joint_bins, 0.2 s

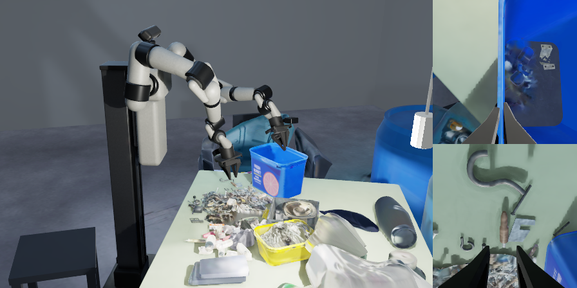R joints -81 20 -116 -103 16 40 -20, 330 -53 46, 21 -1 -98, 81 56 17, 26. L joints -36 24 -35 -98 32 64 -19, 542 18 153, 33 -48 -81, -75 -66 9, 3. Camera 447 -1814 831, -10 93 -34, 99 10 0

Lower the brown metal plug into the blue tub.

132 126 128 131 128 128 129 70 128 128 128 128 128 128 128 0
